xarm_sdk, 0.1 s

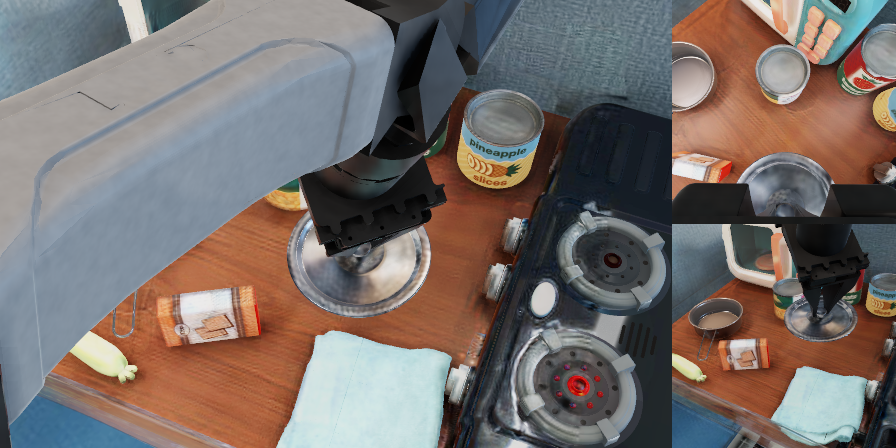R 311 -40 106, 37 29 -89, 67 -74 4, 15. Camera 7 -145 579, 54 22 -81, 37 -93 0
arm.set_servo_cartesian([311.0, -39.8, 106.3, 177.3, -27.5, 43.7])
arm.set_gripper_position(167)

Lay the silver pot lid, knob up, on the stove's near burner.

arm.set_servo_cartesian([302.3, -75.9, 98.0, 181.1, -26.6, 46.4])
arm.set_gripper_position(0)
